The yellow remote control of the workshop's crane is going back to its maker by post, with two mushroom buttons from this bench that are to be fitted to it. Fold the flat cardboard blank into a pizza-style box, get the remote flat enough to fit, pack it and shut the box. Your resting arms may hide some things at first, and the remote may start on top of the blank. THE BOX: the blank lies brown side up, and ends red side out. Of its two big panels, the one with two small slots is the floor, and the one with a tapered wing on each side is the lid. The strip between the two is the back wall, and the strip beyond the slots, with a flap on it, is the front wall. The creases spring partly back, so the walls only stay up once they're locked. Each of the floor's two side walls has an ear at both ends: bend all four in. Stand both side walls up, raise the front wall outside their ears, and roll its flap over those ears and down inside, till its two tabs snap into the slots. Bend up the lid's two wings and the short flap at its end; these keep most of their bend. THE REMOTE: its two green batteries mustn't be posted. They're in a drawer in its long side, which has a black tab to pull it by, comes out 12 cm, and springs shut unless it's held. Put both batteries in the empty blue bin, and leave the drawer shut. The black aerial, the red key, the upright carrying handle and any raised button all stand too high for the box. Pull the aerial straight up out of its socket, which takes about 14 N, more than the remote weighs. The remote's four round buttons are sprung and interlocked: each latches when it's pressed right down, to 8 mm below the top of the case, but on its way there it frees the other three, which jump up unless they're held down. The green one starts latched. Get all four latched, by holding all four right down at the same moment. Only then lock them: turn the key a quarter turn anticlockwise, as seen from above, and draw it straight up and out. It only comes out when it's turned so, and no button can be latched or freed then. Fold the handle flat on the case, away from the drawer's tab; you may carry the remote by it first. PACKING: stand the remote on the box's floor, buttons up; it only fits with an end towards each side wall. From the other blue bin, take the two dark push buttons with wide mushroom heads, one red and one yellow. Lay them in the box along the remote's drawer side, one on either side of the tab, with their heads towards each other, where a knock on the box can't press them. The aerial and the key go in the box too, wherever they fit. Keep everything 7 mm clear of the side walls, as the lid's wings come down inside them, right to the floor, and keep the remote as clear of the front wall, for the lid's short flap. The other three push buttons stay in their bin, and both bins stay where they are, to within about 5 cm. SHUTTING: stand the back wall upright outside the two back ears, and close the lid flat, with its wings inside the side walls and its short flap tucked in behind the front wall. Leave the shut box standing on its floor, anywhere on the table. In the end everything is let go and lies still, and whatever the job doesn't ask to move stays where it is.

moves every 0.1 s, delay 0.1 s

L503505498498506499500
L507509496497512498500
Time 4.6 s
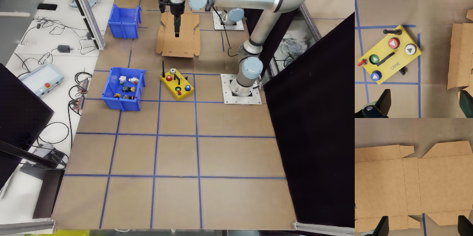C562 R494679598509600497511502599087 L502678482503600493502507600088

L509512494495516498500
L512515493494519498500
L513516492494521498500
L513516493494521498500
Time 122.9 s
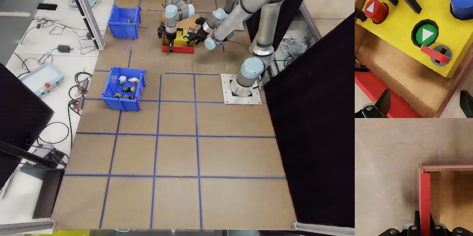C562 R493752529500600500505500600010 L529745540447584510578544545088

hold
hold
hold
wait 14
R500500501501500500516
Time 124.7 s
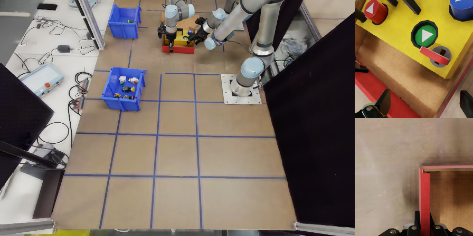C562 R493752529500600499505501600010 L529745540447584510578544545088

R500500501501500500516
R500500501501500500516
R500500501501500500516
R500500501501500500512
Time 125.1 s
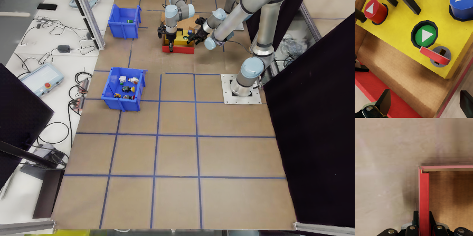C562 R493752529500600500505500600019 L529745540447584510578544545088

hold
hold
hold
hold
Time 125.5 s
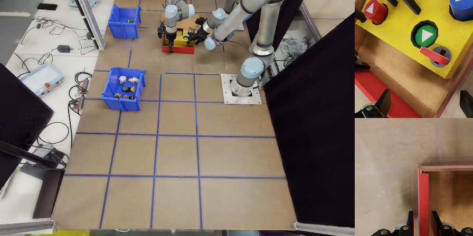C562 R493752529500600500505500600026 L529745540447584510578544545088

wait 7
R500476500
R500452500
R499428500500500500494
R499412500499500500494
R500429500499500500487
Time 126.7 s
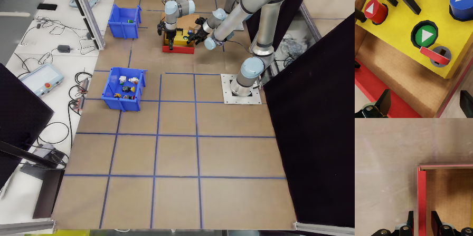C562 R493741529500600500505500600026 L529745540447584510578544545088

R500427500500500500487
R500426501500500501491
R500419501500500501487
R500413501500500501491
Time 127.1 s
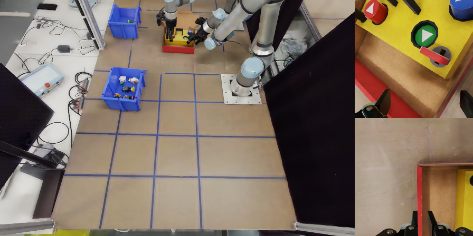C562 R493725529501600500505500600014 L529745540447584510578544545088

R500409501500500500487
R501430501500500500487
R501429500500500500491
R501449500500500500493
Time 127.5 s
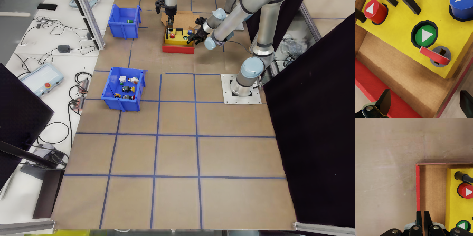C562 R492706529500600500505500600004 L529745540447584510578544545088

R501464500
R501478500
R501488500
R501494500
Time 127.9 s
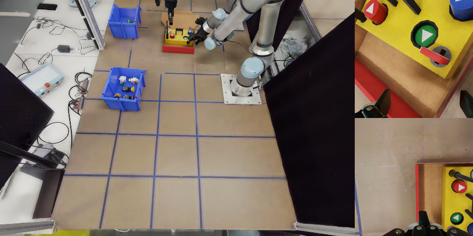C562 R492696529500600500505500600000 L529745540447584510578544545088

R500496500
R500498500
hold
hold
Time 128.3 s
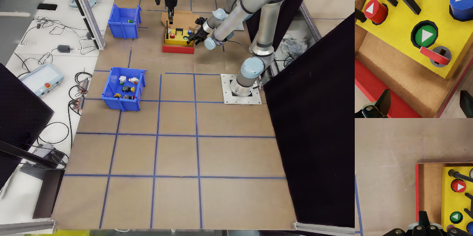C562 R493695529500600500505500600000 L529745540447584510578544545088

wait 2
L504493497
L508486493
L513466488
L518447483
L517435484500500500472
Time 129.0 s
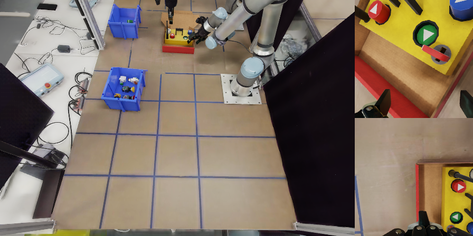C562 R492695529500600500505500600000 L530741539447584510578544545088

L515428486500500500472
L511427490500500500460
L506425495500500500460
L504443497500500500460
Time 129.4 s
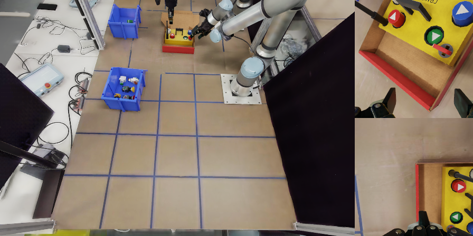C562 R493695529500600500505500600000 L534725536447584510578543545070

L502461499500500500474
L501477499500500500485
L501488500500500500489
L500494500
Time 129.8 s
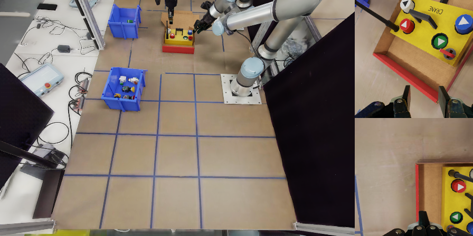C562 R493695529500600500505500600000 L535714535447584510578543545037

L500497500
hold
hold
hold
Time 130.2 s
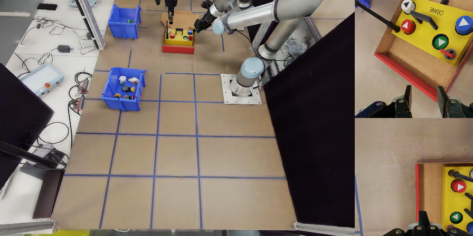C562 R493695529500600500505500600000 L535713535447584510578543545037

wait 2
R499500503
R497502511
R494506524500499498500
R490510542500499496500
R487514559500499495500
R487518577499498493500
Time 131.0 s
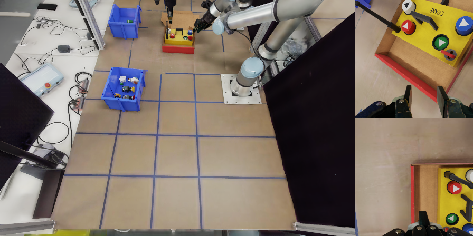C562 R491697534502600500504500600000 L534713535447584510578543545037

R488522593498498491500
R492526607497498490500
R498529619496497489500
R506532628494497488500
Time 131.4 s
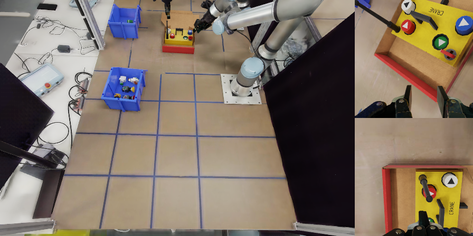C562 R488702555509600499503500600000 L535713535447584510578543545037

R508525600495498491500
R516526604493498491500
R525527607490498491500
R536531617487498490500
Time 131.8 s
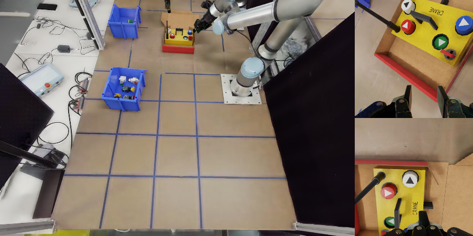C562 R490710586518598495500505600000 L535713535447584510578543545037

R532525592489499493500
R542526594487499493500
R551527592484500495500
R563530595481500496500
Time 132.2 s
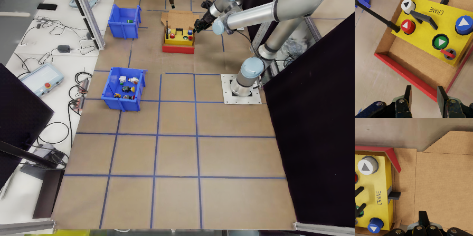C562 R497716608525596486500514599000 L535713535447584510578543545037

R574532594478501498500
R582533586476501500500
R586532574475502503500
R587531561475503507500
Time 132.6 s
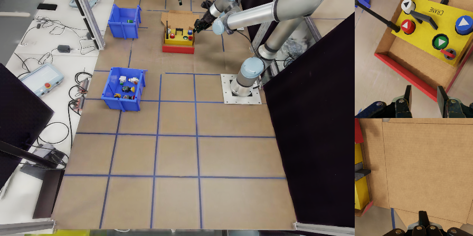C562 R513723631528591470501531595000 L535713535447584510578543545037

R585529547475504510500
R581527534476505513500
R575525522477506516500
R567523512479506518500
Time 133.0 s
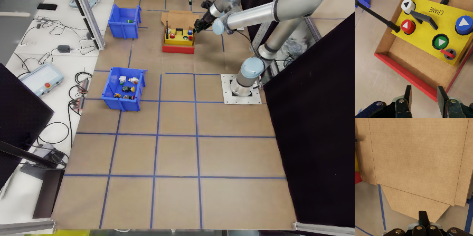C562 R534731644521585451501550587000 L535713535447584510578543545037

R559521504481507519500
R550519497484507520500
R542517493486508520500
R534514490489508520500
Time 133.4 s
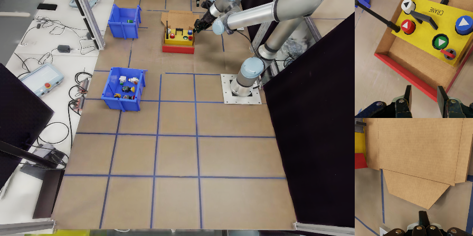C562 R549736646506577437497564577000 L535713535447584510578543545037

R526512489491507519500
R520510489493507517500
R514508490495506515500
R510507492496505512500
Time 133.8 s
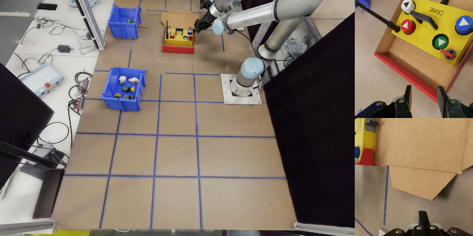C562 R556739644490571430491569572000 L535713535447584510578543545037

R506505494498504509500
R504503496499503506500
R502502498499502503500
hold
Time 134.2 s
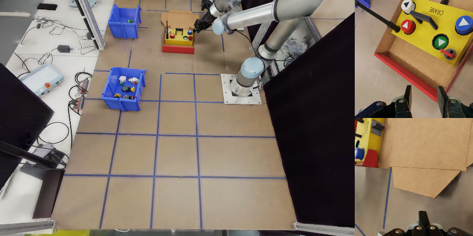C562 R558740642482568429488570570000 L535713535447584510578543545037

hold
hold
hold
L499500501501499500500
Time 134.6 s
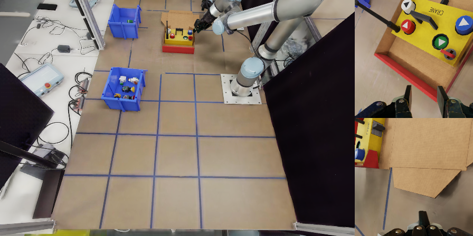C562 R558741642481568429488570570000 L535713535447584510578543545037

L496500504502496499500
L492501509504492499500
L488502514507487498500
L483504520509482497500
L479505525512477496500
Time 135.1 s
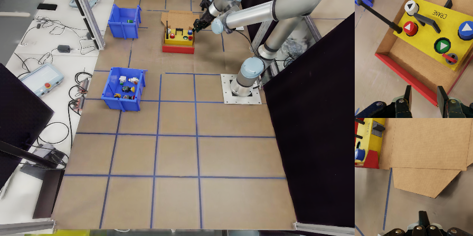C562 R558741642481568429488570570000 L532713537447584510575541552037

L475507530514472496500
L472510534516469495500
L470512537517466495500
L469515539518464495500
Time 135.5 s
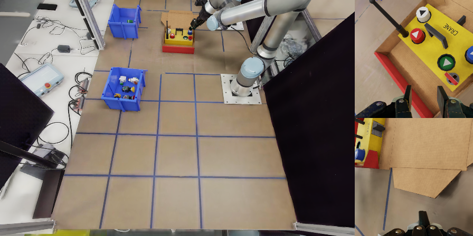C562 R558741642481568429488570570000 L527714544448585508564532570037

L469517540518463496500
L470519540517463496500
L471520539517465497500
L473521537516467497500
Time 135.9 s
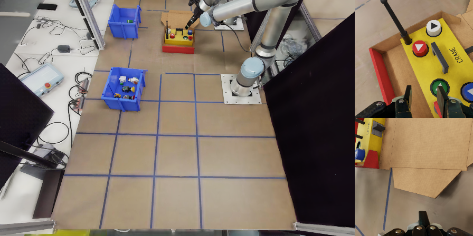C562 R558741642481568429488570570000 L519718553449586506540518590037

L476520534514470497500
L480519530512474498500
L484516524510478498500
L489513518507484499500
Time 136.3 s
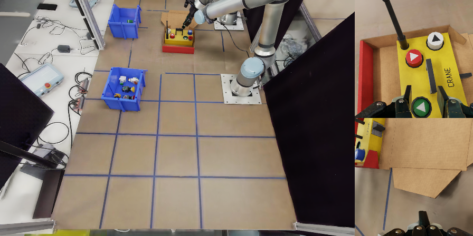C562 R558741642481568429488570570000 L513722561450586503516505599037

L493509511505490499500
L496506506502494499500
L498503503501497500500
L500502501
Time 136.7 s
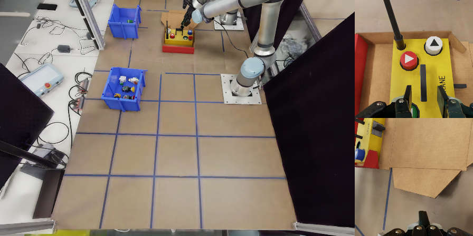C562 R558741642481568429488570570000 L511724565450587502505500600037

hold
hold
hold
hold
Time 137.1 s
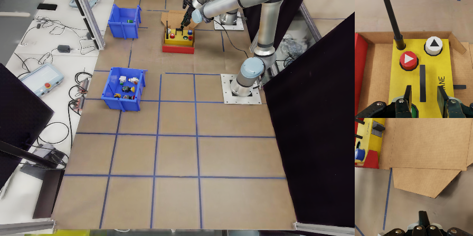C562 R558741642481568429488570570000 L511725565450586502504500600037

L497506500
L494511500
L493512500
L491515500
L489517500
L490516500
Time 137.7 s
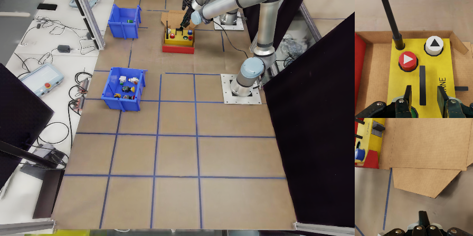C562 R558741642481568429488570570000 L509728565450586502504500600037

L489517500500500499494
L489517501500500500494
L490515501500500500494
L492511501
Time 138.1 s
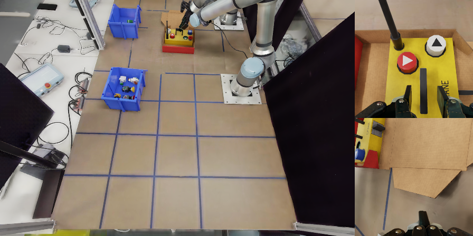C562 R558741642481568429488570570000 L507732565450587502504500600033

L494507500
L496503500
L497501500
L498500500500500500470
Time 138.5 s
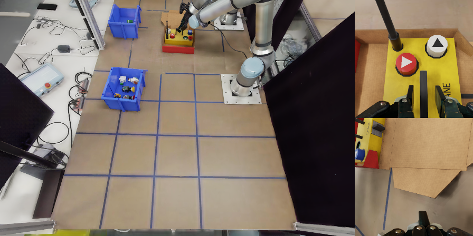C562 R558741642481568429488570570000 L506734565450587502504500600031

L499499500500500500470
L499499500500500500470
hold
L500500500500500500481
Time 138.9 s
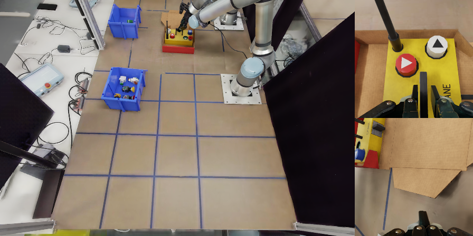C562 R558741642481568429488570570000 L506734565450587502504500600015

L500500500500500500490
L500500500500500500490
L500500500500500500490
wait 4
L500496500
L500493500
L500493494
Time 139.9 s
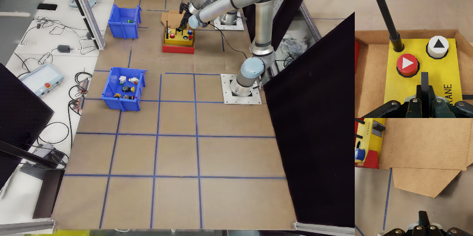C562 R558741642481568429488570570000 L506734565450587501504501600010

L499493488
L499494483
L499497479
L499497478
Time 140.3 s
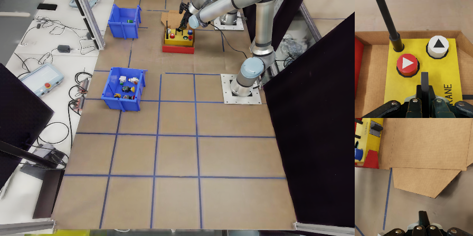C562 R558741642481568429488570570000 L506733563450587501504501600010

L499497478
L499498483
L499498484
L499498485
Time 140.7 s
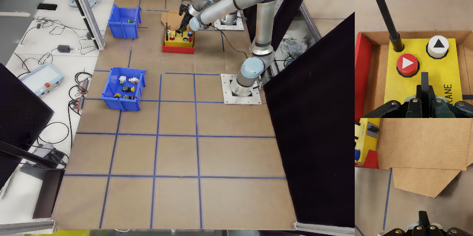C562 R558741642481568429488570570000 L505733558450587501504501600010

L499498485
L499498485
L500498486
L500498487
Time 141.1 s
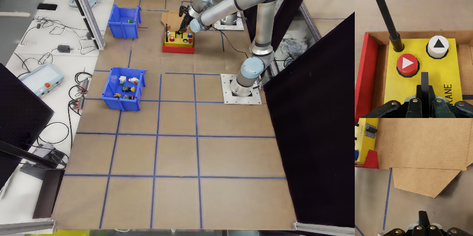C562 R558741642481568429488570570000 L505733555450587501504501600010

L500498489
L500498490
L499498491
L499498491
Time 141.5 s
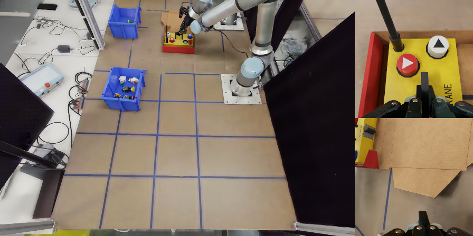C562 R558741642481568429488570570000 L505733552450587501504501600010

L499498492
L499498493
L500498493
L500498494
